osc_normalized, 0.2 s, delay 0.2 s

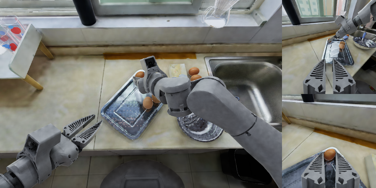R 686 -1 29, 65 27 -71, 38 -93 0, 49. L 459 164 87, 69 -45 -57, -55 -84 0, 29. Base. Camera 322 4 560, 46 -1 -89, -2 -100 0

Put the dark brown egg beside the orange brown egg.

[-0.012, 0.010, 0.053, -0.001, 0.004, 0.003, 0.25, 0.000, 0.000, 0.000, 0.000, 0.000, 0.000, 0.49, 0.000, 0.000, 0.000]
